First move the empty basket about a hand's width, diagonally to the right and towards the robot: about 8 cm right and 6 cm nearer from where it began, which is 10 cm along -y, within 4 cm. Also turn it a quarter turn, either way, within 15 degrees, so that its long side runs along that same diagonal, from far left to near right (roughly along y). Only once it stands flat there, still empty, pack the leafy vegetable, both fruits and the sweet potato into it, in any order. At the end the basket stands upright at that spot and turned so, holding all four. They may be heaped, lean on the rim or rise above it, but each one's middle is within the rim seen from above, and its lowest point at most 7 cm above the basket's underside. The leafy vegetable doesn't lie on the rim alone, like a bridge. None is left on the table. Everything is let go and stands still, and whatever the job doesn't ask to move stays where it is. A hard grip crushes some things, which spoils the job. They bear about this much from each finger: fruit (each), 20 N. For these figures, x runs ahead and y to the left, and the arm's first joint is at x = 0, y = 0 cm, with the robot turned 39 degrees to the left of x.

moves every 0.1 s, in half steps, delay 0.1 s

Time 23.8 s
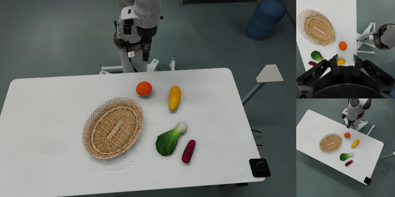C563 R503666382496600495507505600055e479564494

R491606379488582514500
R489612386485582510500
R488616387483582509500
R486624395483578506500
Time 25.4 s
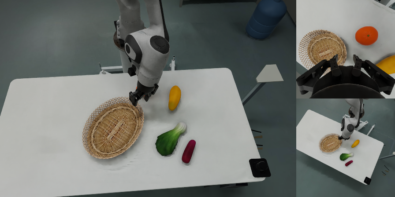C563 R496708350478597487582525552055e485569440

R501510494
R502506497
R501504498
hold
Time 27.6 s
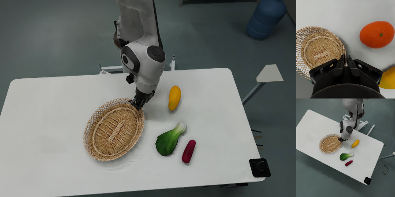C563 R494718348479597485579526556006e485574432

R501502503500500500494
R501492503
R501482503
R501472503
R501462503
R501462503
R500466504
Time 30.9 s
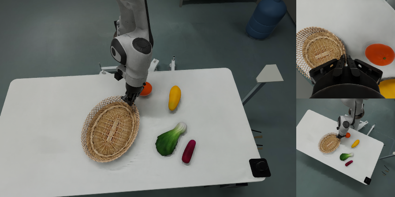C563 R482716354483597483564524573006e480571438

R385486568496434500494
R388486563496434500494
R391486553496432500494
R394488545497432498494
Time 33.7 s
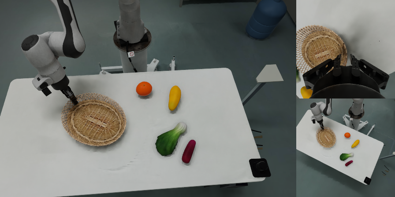C563 R416718357518596480435526571032e424587459

hold
hold
hold
hold
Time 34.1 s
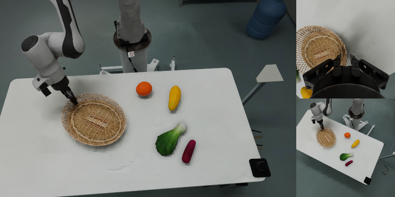C563 R416718357518596480435526571032e424588460

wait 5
R500484504
R496470507
R495440513
R494412519
R513404517502502501540
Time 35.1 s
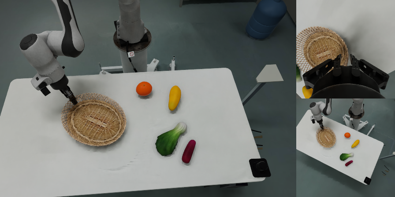C563 R416714356518596480435527571032e425586461

R535408515503500502540
R574436508505498503540
R602460499507496504540
R630480487509498505533
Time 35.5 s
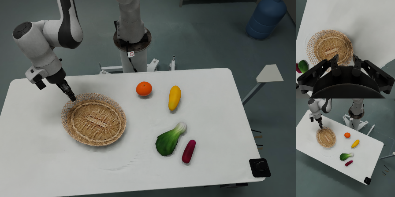C563 R420701354517597480435526571056e431580464

R649492477509498505524
R660496467509498508516
R662496459508498509507e591466430
R661496456508500509500e592472428
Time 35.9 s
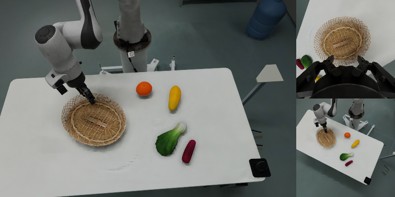C563 R443698349515598485432521570085e439576457

R652496456507500511500
R647496453506500513500
R643494448507500511500
R639498446507500511500
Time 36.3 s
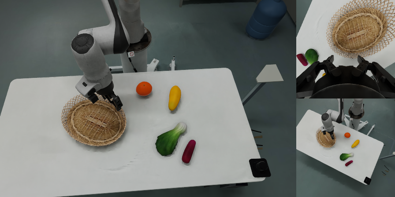C563 R470698342511599490430515570085e450574447

R638500443510498510500
R641506443508498509500
R648512439510498506500e541542408
R651520437510498503500e542554402
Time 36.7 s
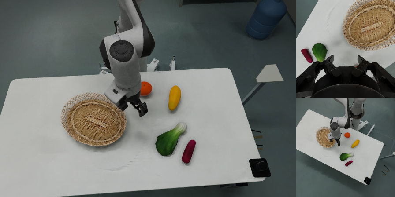C563 R493696335504600493428507569085e459575437

R652526435510498503500
R647534437511498502500
R640544437509498501500
R619558441509498501500
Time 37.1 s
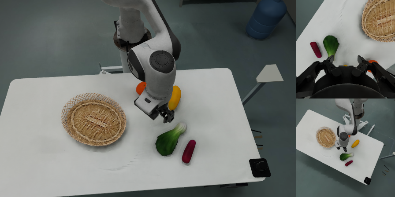C563 R517697328500600497427502568085e467581425

R604570444507500500500
R580586453506500497500
R562594460505500496500
R537588468e526568446
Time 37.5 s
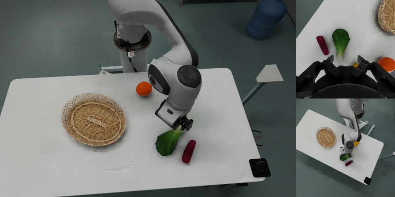C563 R533705323499600499426500567085e474591414

R521576475e521556459
R513550477
R510526478
R510512478
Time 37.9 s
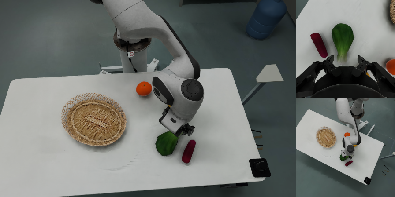C563 R535715322498600502426497567085e476598408

R509506480
R510506483
R508508486
R509510489
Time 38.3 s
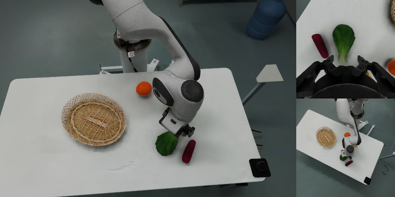C563 R536715321499600501426498568085e477598408

R505510491
R503506495
hold
hold
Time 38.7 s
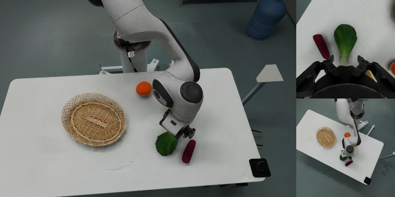C563 R537716319500600500427500568085e477599407

hold
hold
hold
hold
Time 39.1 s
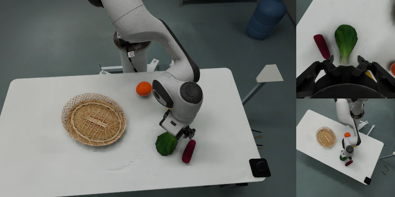C563 R537716319500600500426500567085e477600407

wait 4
R501510503502504501500
R503522502502508501500
R504540500502510501500
R507554500500512500500
R509554496500510500500
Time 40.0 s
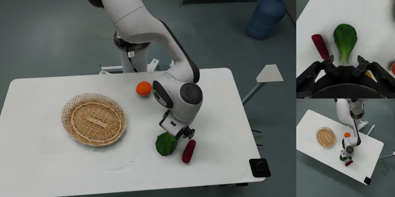C563 R536718320500600501427499568085e477600407

R507550495500508500500
R505532491497506501460
R504518489497506501460
R502508489497506501460
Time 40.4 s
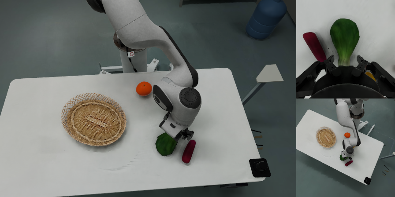C563 R537725320500600502428499569077e478603405

R502504489497506501460
R501504491497506501460
R501506494497504501460
R500508496499504502460
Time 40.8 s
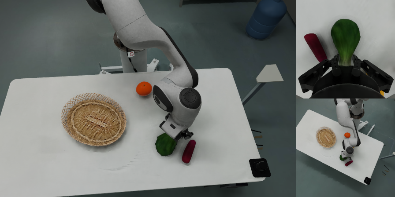C563 R537724319500600501429500570048e478604405

R501508498500502500460
R501508498500502500460
R501508498
R500494500
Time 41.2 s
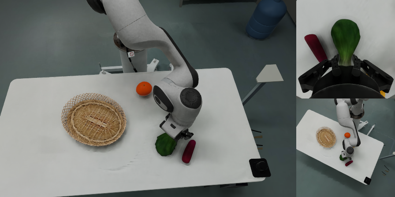C563 R537724319500600500430500571048e479604404

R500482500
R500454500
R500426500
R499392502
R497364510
